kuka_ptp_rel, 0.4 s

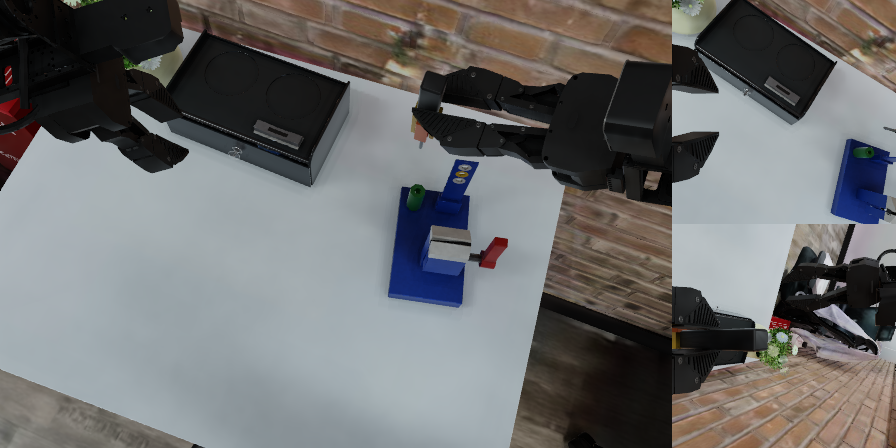R joints -44 -31 28 -113 -18 37 64, 494 44 315, 14 90 -41, 95 1 33, 18. L joints 45 102 70 -131 67 82 -30, 405 304 240, 32 -11 -94, -81 -54 -22, 38. Camera 174 15 771, 35 14 -93, 38 -93 0

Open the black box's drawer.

R: PTP_REL {A1 -5.27, A2 4.21, A3 -2.57, A4 5.64, A5 -5.77, A6 20.14, A7 -1.83}
R: GRIP(0.0)
L: PTP_REL {A1 11.26, A2 4.98, A3 2.00, A4 17.02, A5 38.93, A6 -2.81, A7 42.57}
L: GRIP(39.4)
